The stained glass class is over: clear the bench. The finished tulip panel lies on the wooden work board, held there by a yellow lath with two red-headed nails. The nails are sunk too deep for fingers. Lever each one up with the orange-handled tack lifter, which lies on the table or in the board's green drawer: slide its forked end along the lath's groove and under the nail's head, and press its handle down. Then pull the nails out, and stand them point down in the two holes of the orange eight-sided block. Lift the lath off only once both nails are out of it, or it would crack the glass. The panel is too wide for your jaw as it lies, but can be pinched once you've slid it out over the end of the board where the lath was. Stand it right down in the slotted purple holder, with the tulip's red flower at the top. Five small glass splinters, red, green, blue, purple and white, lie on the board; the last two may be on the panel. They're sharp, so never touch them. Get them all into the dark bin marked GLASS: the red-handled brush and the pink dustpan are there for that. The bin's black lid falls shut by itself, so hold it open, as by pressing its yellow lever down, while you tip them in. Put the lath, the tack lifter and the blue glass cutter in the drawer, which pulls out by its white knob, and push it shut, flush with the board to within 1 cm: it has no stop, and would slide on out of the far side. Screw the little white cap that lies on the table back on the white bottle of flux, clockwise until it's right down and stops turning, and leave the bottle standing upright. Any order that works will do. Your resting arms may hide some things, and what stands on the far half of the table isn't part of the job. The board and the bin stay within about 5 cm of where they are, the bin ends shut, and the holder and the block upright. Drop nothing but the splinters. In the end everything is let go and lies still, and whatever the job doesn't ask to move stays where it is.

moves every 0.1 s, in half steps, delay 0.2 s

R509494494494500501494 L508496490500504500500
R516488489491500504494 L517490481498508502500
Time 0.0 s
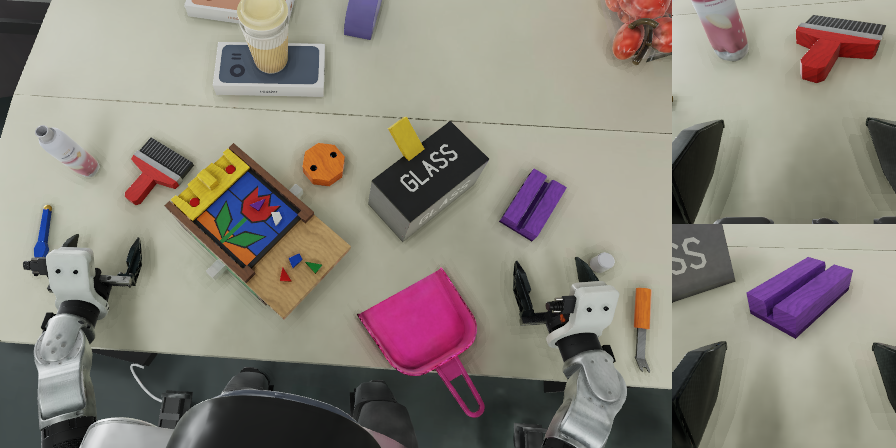C570 R572678294492524597600501508081e547656214 L414679307502533595599509494081e430656218

R535478478481504506485 L542476462499518504484
R546470471473506507488 L566464448497528507484
R556472463463510509479 L599462440491542506470
R562476460457514510484 L624460441487554506478
R569484455451520509480 L632474454478560504480
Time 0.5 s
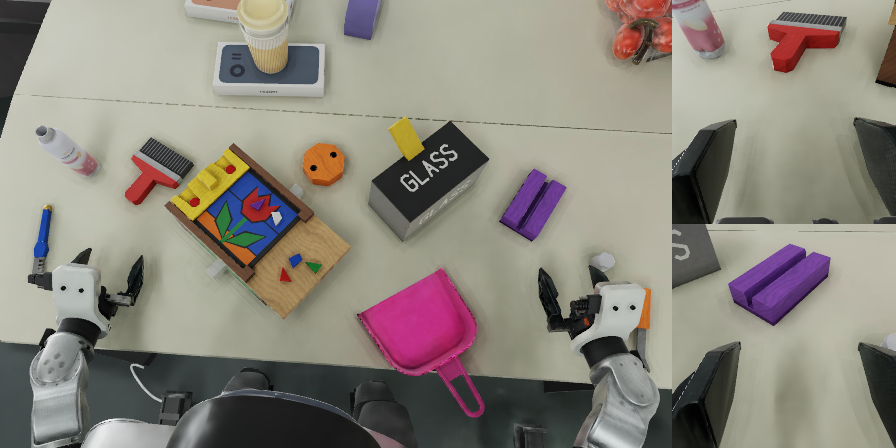C570 R579675289493541591600505506058e553651213 L423675298514537592597513479056e428652212

R572490450448522505487 L627488463472562503490
R572498450448526503489 L601506476469554499495
R574508448447530501495 L578516484467544498500
R564518452451530501500 L550516493475528498500
R559522455457530500500 L531514494480518500500
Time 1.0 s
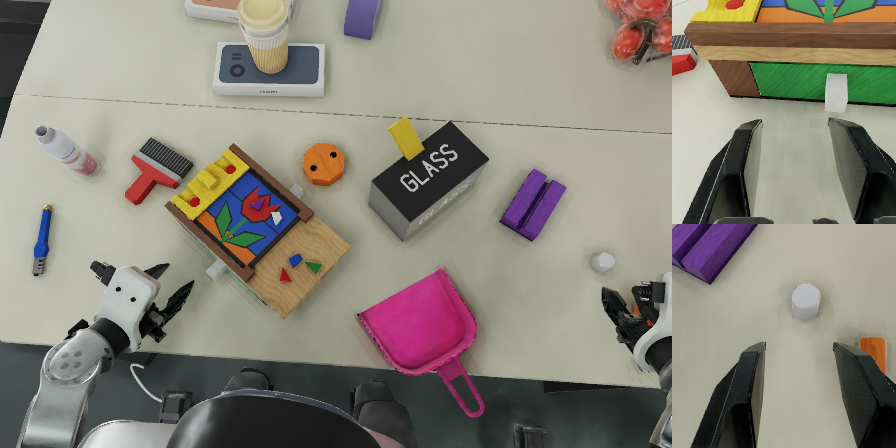C570 R594672280504572570599505489034e563639215 L448672292549553569578508438036e421645212

R546522461469524497500 L513510494487508498500
R535518469477518496500 L506504497494504499500
R521508480487510496500
R515498491493506497500
R511496494
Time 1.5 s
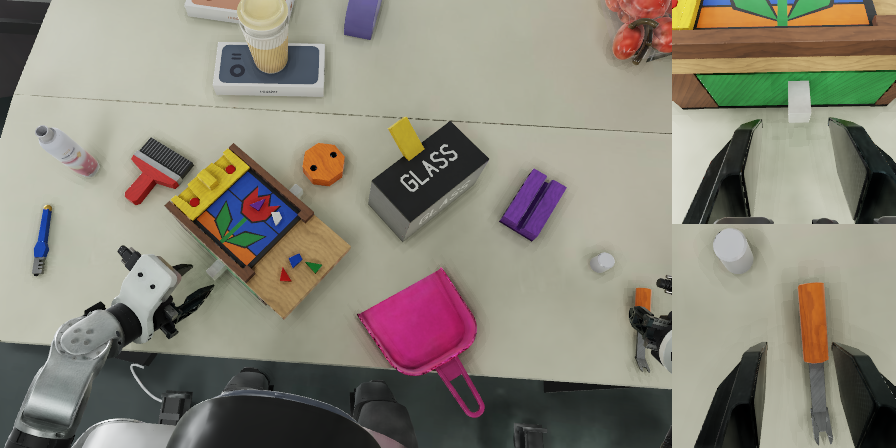C570 R601676274512585552597501475034e566634220 L452674291555558560573503432036e418645217

R511494496
R511492496
R511492496
R508494499
R504496501
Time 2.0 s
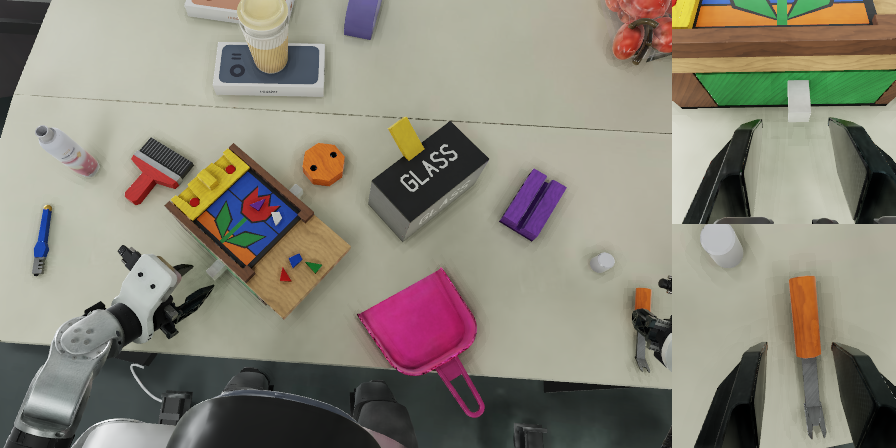C570 R603676273514586550597500474034e566633221 L452674291555558560573502431036e418645217

R502496502
hold
hold
hold
hold
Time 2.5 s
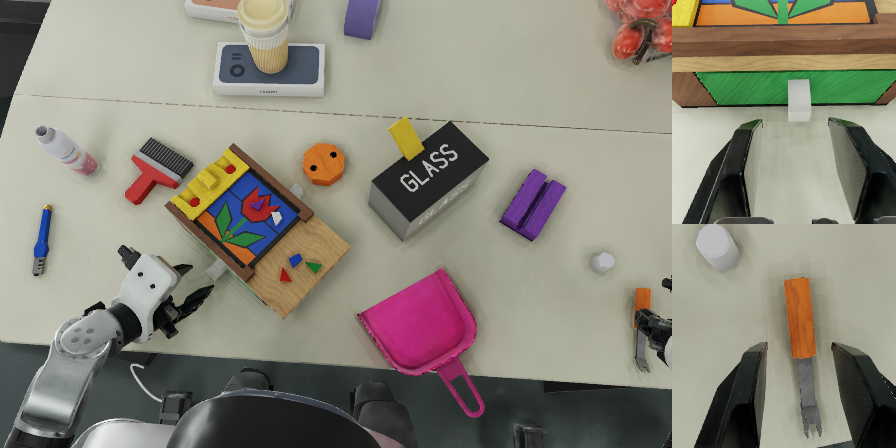C570 R603675273514586550596500473034e566634220 L452674291555558560573502432036e418646218

R500502500504498499500 L505506503
R500504500510496498500 L512512508499502496500
R500508502521494494500 L519520515
R499510504529490493500 L522524518
R502506510537488491500 L519524517
R504502511541488489500 L515522514
R504508509539490489500 L508514509
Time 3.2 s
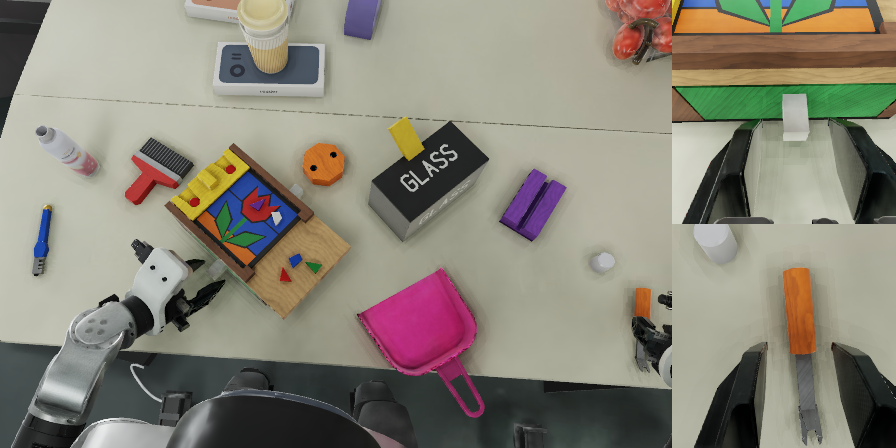C570 R603678272515579559597500476034e564637216 L456677294557557559572500430036e418648221

R505510505535490490500 L503506504
R505516505525492491500 L500502500502500500464
R502524502519494494500 L500500500502500500464
R500528502509496496500 L500500500502500500479
R496532503 L502500500500500498487
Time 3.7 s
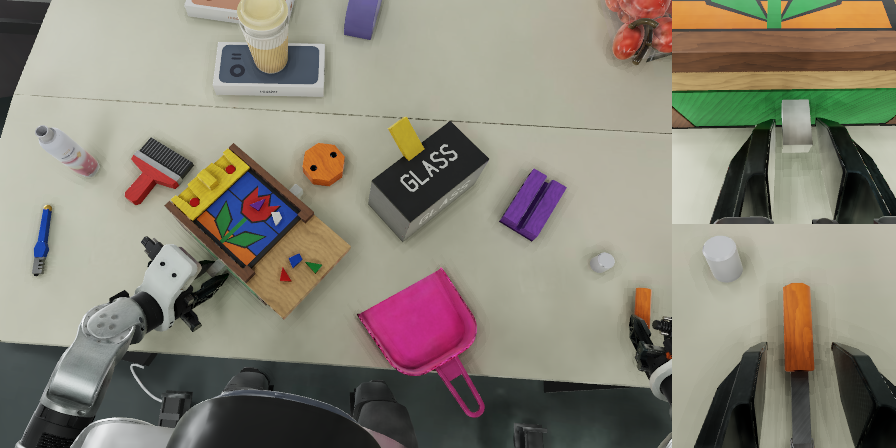C570 R604681274515561578598498482034e560643212 L457679295557557559572500431018e419649223

R494522501 L502500500500500500487
R494516499 L502500500500500500487
R492508499498498502465 L494500491
R492508499499500504465 L489500484
R492508499500500502480 L474498468
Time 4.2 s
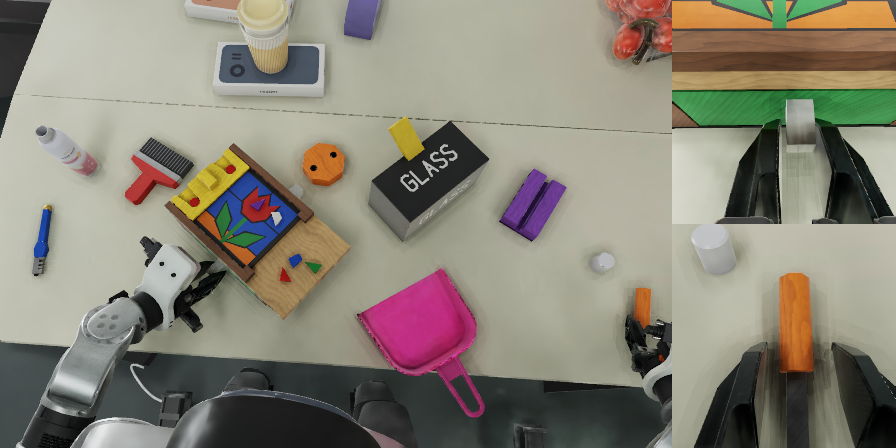C570 R605684274516558580598497483027e559645214 L456679295556557560573500431014e419649222

R494508499500500502483 L462500458
R494506499500498502483 L454498449
R494508499499500504483 L452498448
R496494499 L450498448
R498482498 L450498450
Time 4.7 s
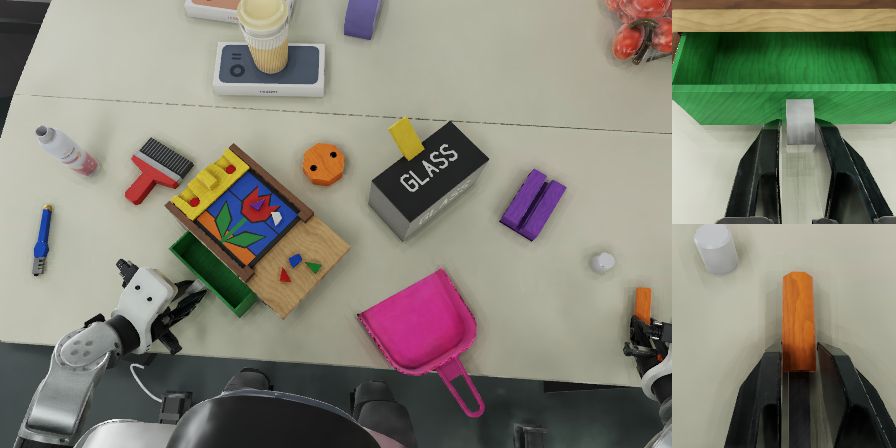C570 R605684275516558580599497483018e559645214 L448679286556557560573501432014e419644213

R483458507502496502490 L460500460
R473436519508494499490 L470500471
R439422547519486494490 L485500484
R412424567526480495490 L492500491
R392428576530478497490 L497500496500500500517
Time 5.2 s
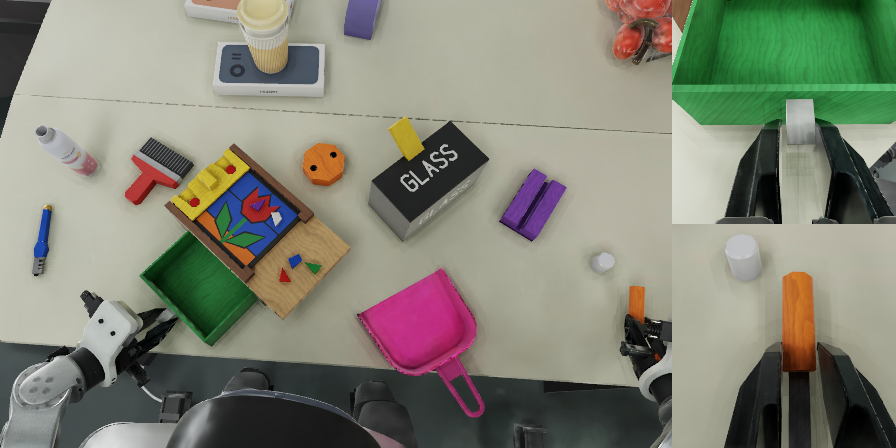C570 R598679276511558581599500486018e557646211 L440679279556557560573501431014e421639206

R386428577531478494490 L497500496500500500517
R382432576531476494490 L496500499498500500512
R380432576530474495490 L494502499
R380434576530474497490 L494502499
R377436573530476497490 L496500501
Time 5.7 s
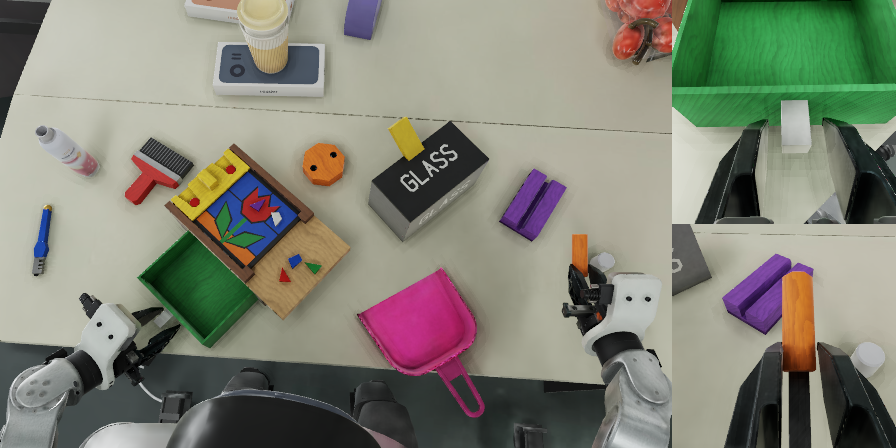C570 R576667291498541591600500502018e553650210 L441679278557557559572501430029e421639205

R377438571530476497490 L493488497
R377438571528476495490 L491478494
R379442571528476495490 L497450496502500498500
R378444569528476495490 L503430504501500496500
R378444569530476495490 L533430537500498488500
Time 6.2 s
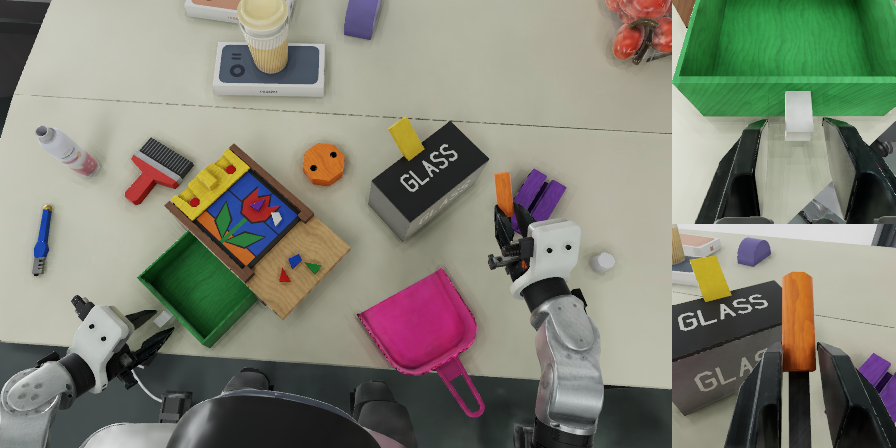C570 R549654308481521596598497520018e549655220 L439677277556558559573500431029e420638205

R379442571530476495490 L561442566497498482500
R391452562526480495490 L580454581494496477500
R404458554522482496490 L583462579489494475500
R431470537516488497490 L582468571485492474500
R454476525514492498490 L581472565484494477500
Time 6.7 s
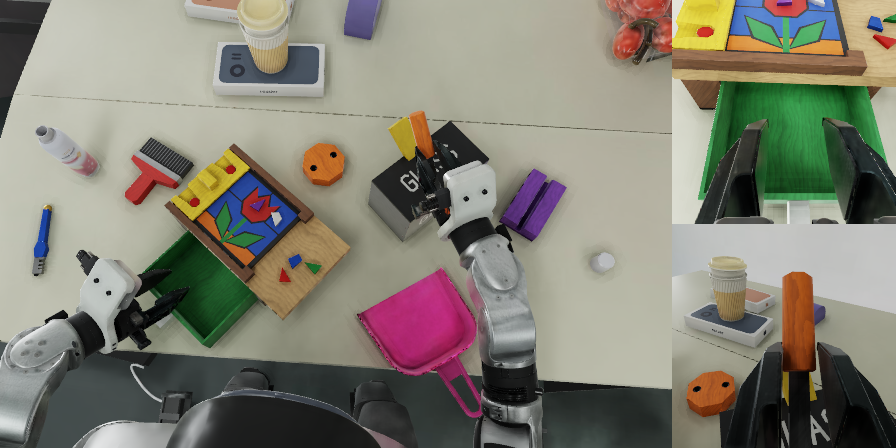C570 R521642324463502593592490537018e543657237 L451662292562549561573491432029e415639218

R476482512510496498490 L580474559484494477506
R487482506508498499490 L576474560484494477506
R492482503506498499490 L582472560483494475505e527518603
R492480503506498499490 L586468562485494472500
R492480501506498499490 L596462562484492470500
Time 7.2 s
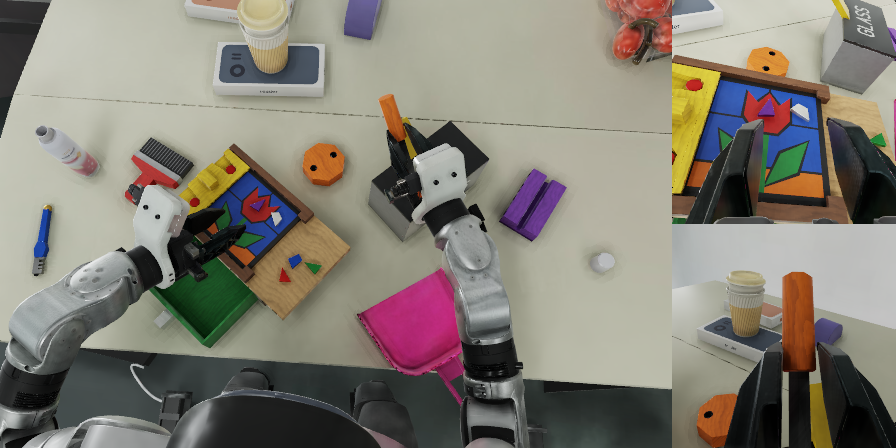C570 R517642327460500592591488540018e541656241 L467653306567541562573475437035e416646240

R492482501506498499490 L603454565484492466500
R494488501 L608448558485492464500
R496488501 L608444556485490464500
R498492500 L599444541488490466500
R498496500 L588444529490490469500
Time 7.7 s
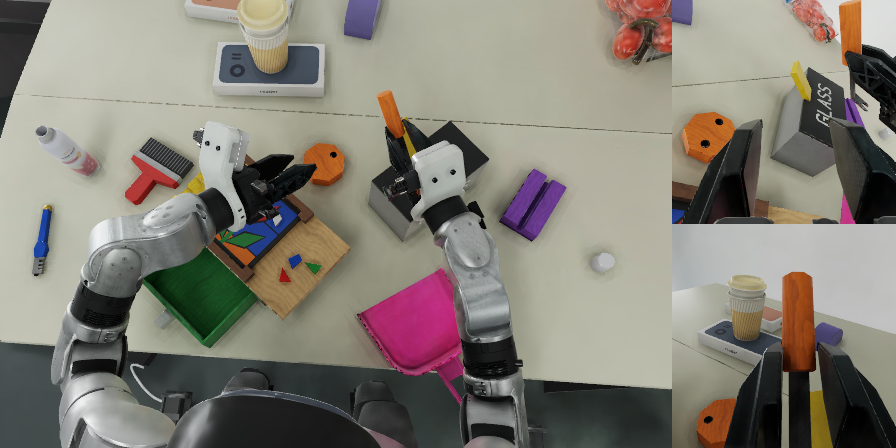C570 R516640327460498591591487540018e541656242 L490642320573528562566450444037e430650261

L562456515494494479500
L544462508499496486500
L523476506503498493500
L514480501
L508484501
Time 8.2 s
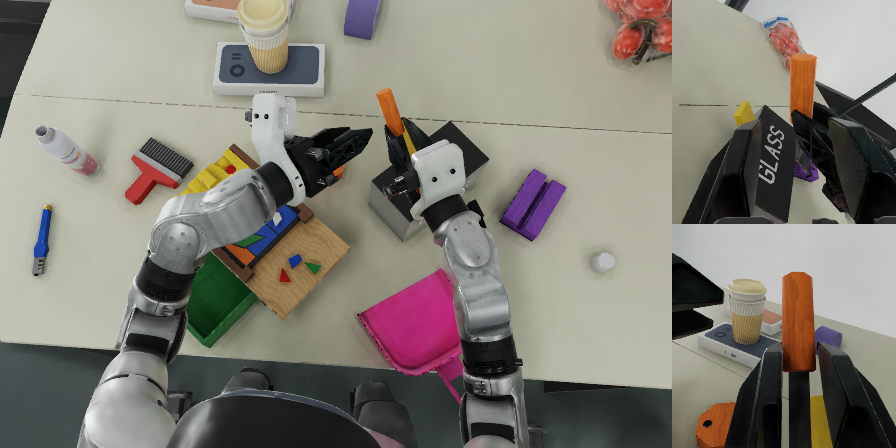C570 R516639328459497591591487540018e541656242 L504635325574519564558433453037e444651268

L508482499
L508482499506502499500
L510482498
L508486499
L504492499
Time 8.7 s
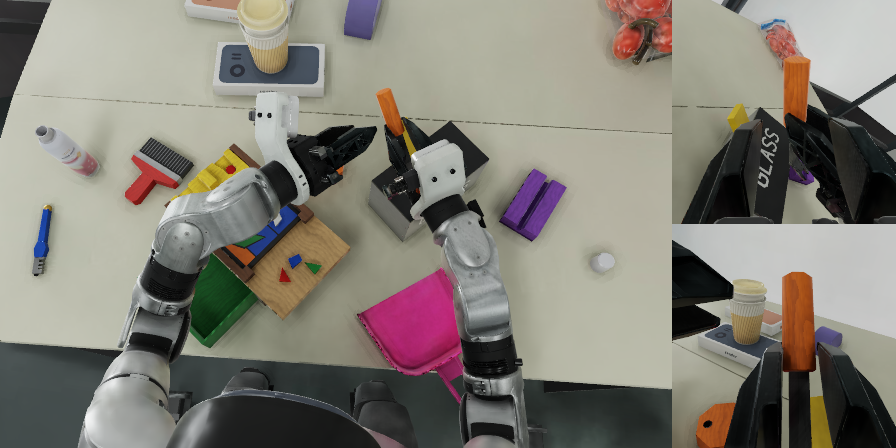C570 R516639328459497591591487540018e541656242 L505634325574518564557433453037e444651268

L502496500
L502496500
hold
hold
hold
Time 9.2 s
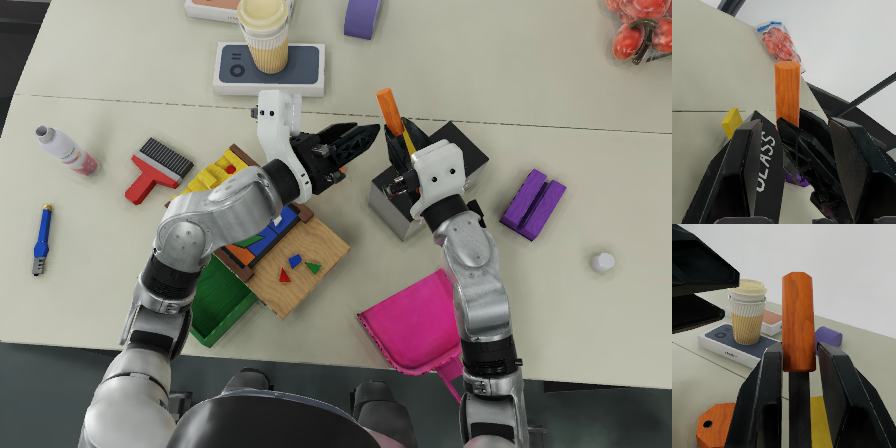C570 R516639328459497591591487540018e541656242 L506632325575517564557434451037e445650269

hold
L502500502499496504500
L505500505495490507500
L510500510491478516500
L515504516485470521500
L517506517482466526500
L516512520480466526500
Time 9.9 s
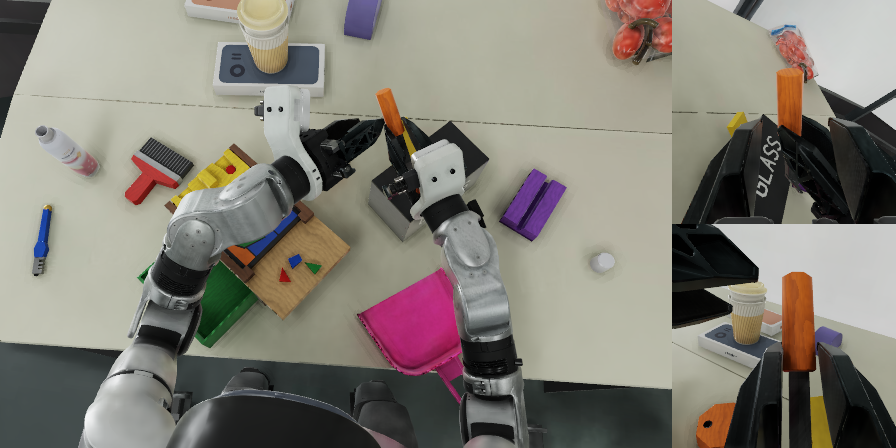C570 R516639328459497591591487540018e541656242 L508631327566524571567437460037e450649271

L513520528485474521500
L514526534490482514500
L513528536495490507500
L514522532499496504500
L507514519
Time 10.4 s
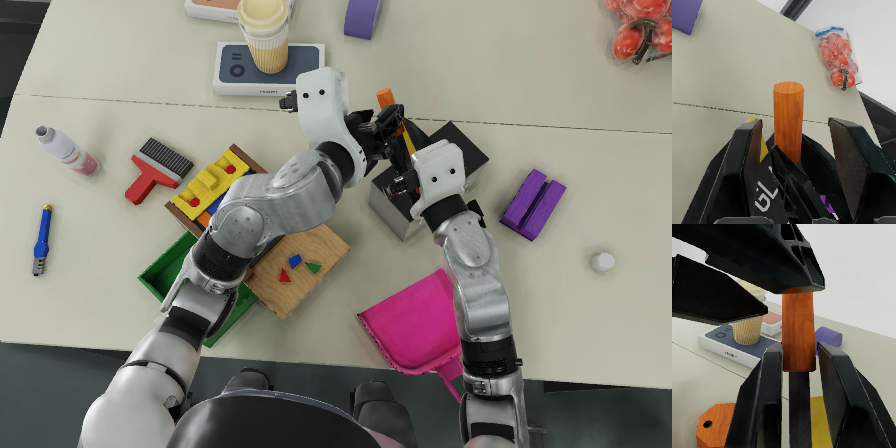C570 R516639328459497591591487540018e541656242 L512633331551538578578442477037e458644275

L503506508
L500502502500500500463
L500500502500500500463
L500500502500498500478
L502500500500500500483
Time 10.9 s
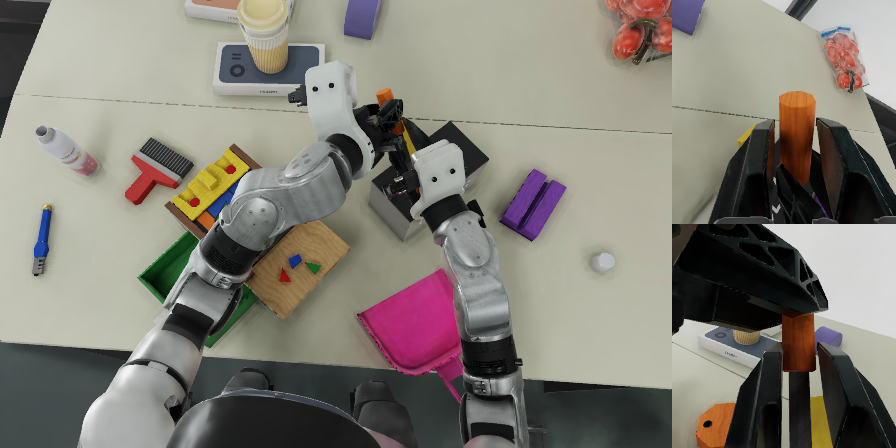C570 R516639328460497591591486540018e541656242 L513635334549539578579443478018e460643275

L502500500500500500483
L502500500500500500483
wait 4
R500500498500500500517
R500500498500500500517
R500500498500500500513
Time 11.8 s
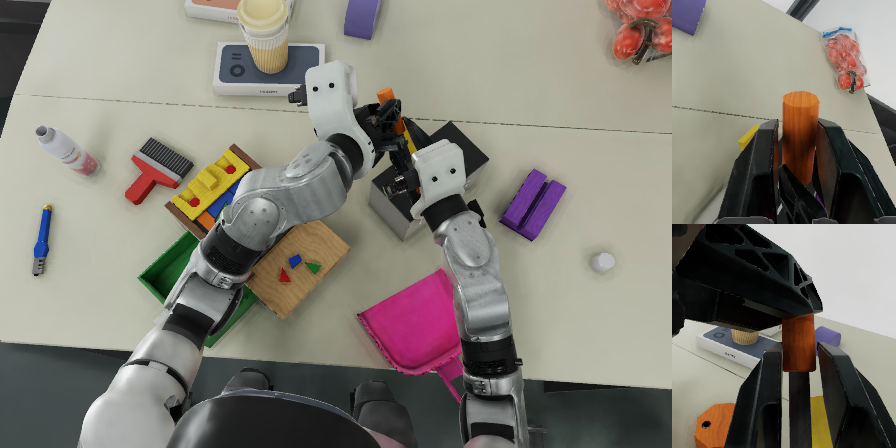C570 R516639328460497592591487539020e541656242 L513635334549539578579443478018e460643275

hold
hold
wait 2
R506500489
R512502476
R525500449
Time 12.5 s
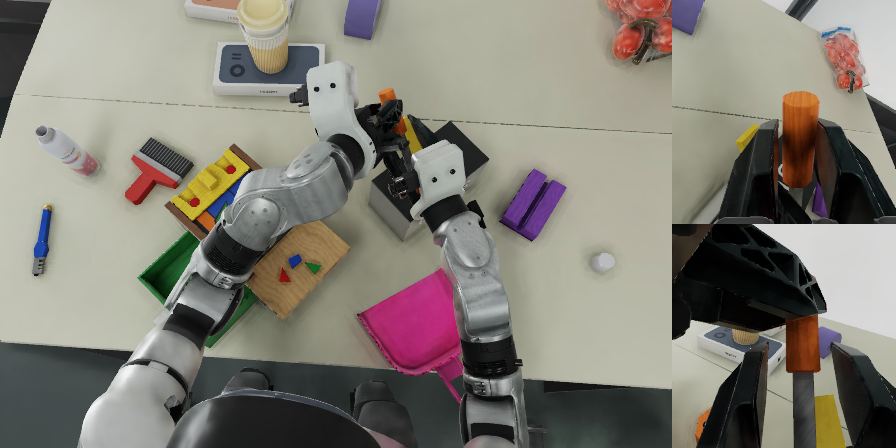C570 R516639327460497591591486540033e541656241 L513635334549539578579443478018e460643275

R534496429
R549494410496506503500 L486496502498498500490
R560492402492512503500 L474490505498496502490
R564492401489516504500 L443478508498492502490
R565492407489518504500 L421470510500490502490
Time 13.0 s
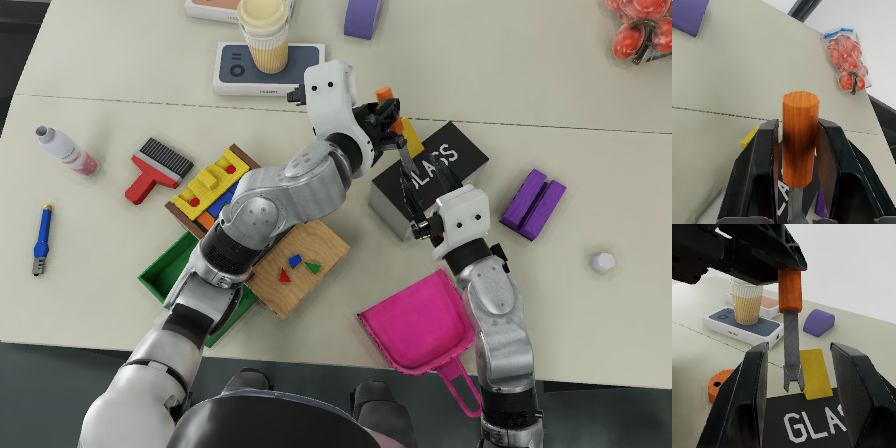C570 R523642313462501593592488538033e544658228 L512635335547539579580444479018e459643276

R551492432492514503500 L389470516499484504490
R537492455494510503500 L371480517497482505490
R518494478 L359496519497480505490
R508500490 L357506518499480504490e440506484
R506502497 L359520519499480506490e445512477
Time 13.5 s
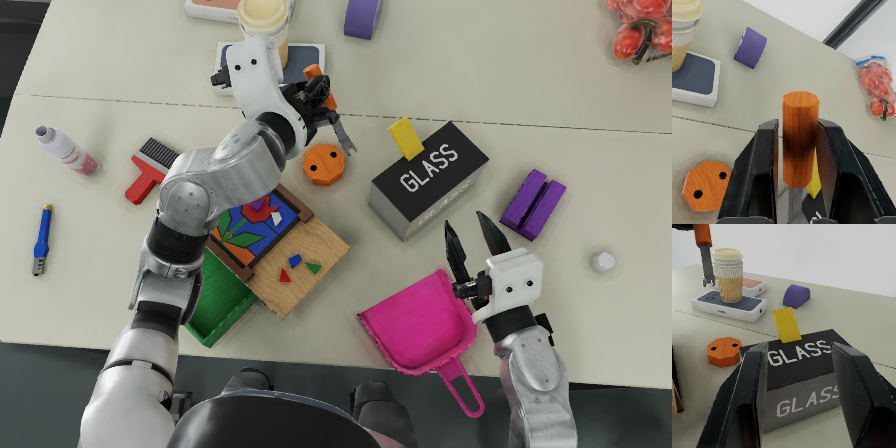C570 R534641297472507596596494528033e546656211 L485630340533542585585449492018e447641276

R506504497e510490490 L361528521499480506490
R504506497e512490490 L358542524499478506490
R504504499 L362554523499478504490
R504506501 L387560518501482504490
R504504499 L407560515501484504490
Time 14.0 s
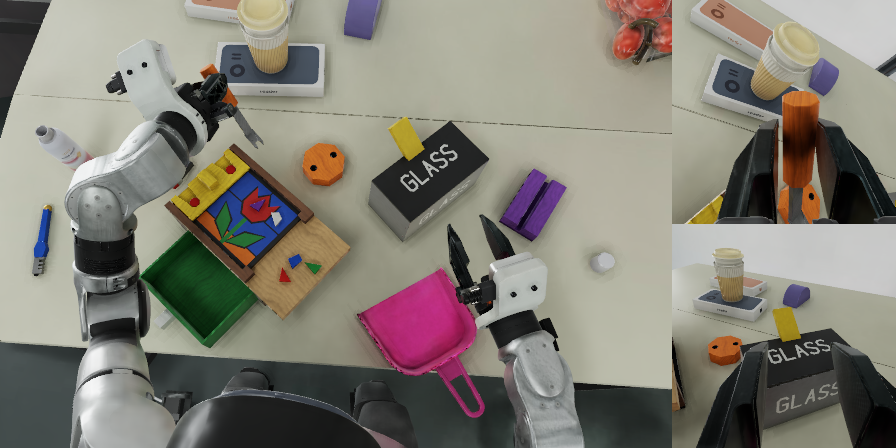C570 R534641296472507596596493529033e547655210 L457637343519544588588452505018e435643271

L450548505500490502490
L481534495502494500490
L497516494
L499504496
L496498499
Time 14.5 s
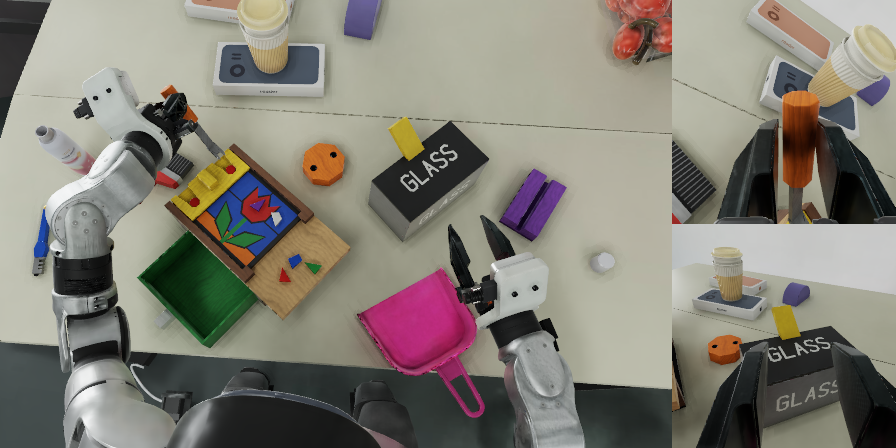C570 R535641296472507596596494528033e547655209 L444649344511545589588454512018e430647264

L496500499
L496502499
L496502499
L496500499
hold
hold
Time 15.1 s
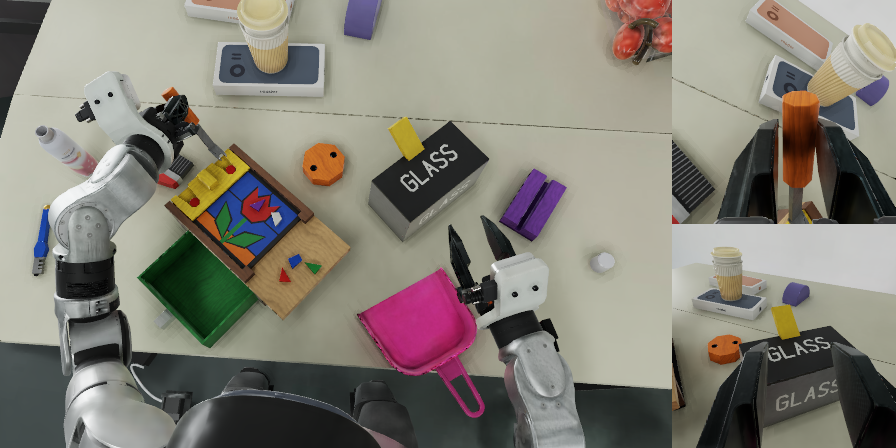C570 R535642296472508596596494528033e547655209 L443649344511544589588454512018e430648264

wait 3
L498512500498498502490
L498524500497496505490
L500530500497496505490
L504532499
L504520501
L504510501
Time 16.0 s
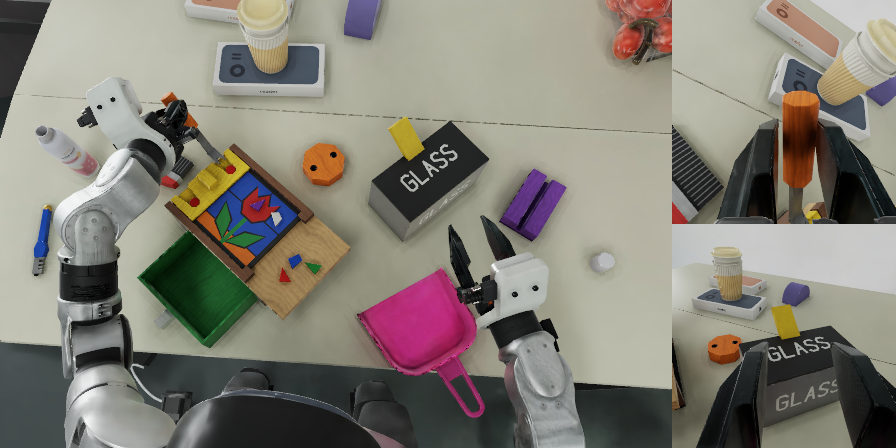C570 R535642296472508596596494528033e547655209 L442652344508545589588456515018e430649263

L508508497
L511508492496500499490
L518510487493500497490
L523512482493502497490
L523510482493504497490
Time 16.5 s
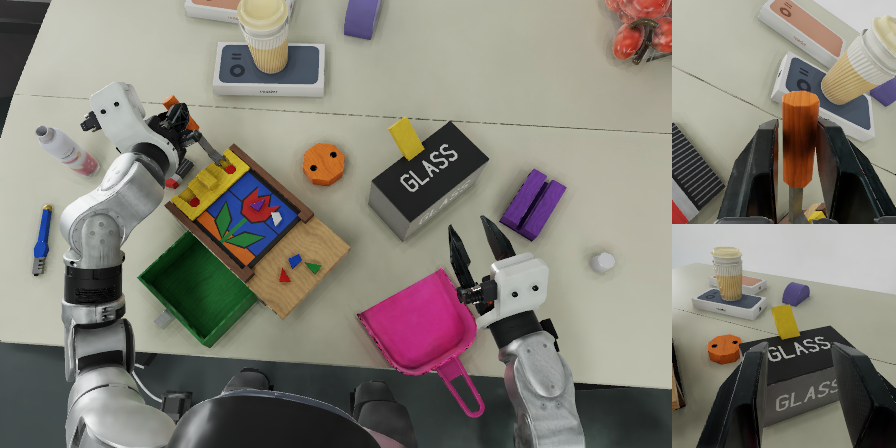C570 R535642296472508596596494528033e547655209 L443653344506545589588456517018e430650262

L521510484495504497490
L514510489
L511508494
L506510499493502495490
L502514500488502492490
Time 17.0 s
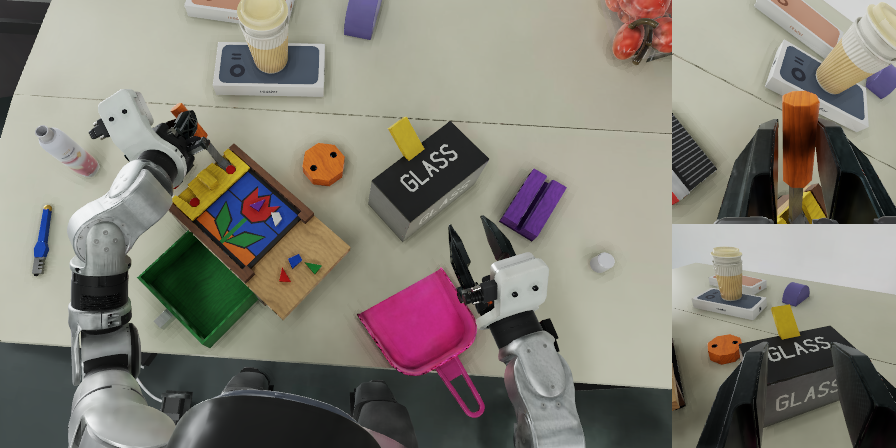C570 R535642296472508596596494528033e547655209 L445654341507546588588455517018e431651261

L497522505480502481490
L493526507473500474490
L490530510468500467490
L492532510467502465490
L493534507467502463490
